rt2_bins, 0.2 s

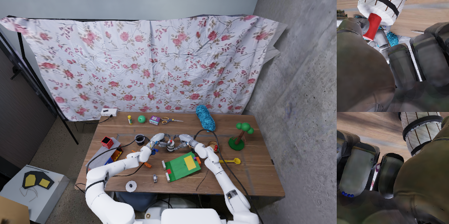R 623 2 81, -1 50 -86, -100 -2 1, 80, tips -68 -123 231, -67 -217 231, -26 -143 131, -7 -150 124, 12 -154 121. L 623 41 123, 9 -70 -71, 99 10 2, 13, tips -50 154 224, -51 175 225, -20 146 129, -1 149 124, 18 153 119. Camera -65 66 1251, 66 -1 -75, 0 -100 0

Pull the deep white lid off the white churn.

0 129 128 128 128 128 128 36 128 128 128 128 128 128 128 128 128 128 128 128 128 128 128 128 128 124 128 128 128 255 128 128 128 128 128 128 128 128 128 128 128 128 128 128 128
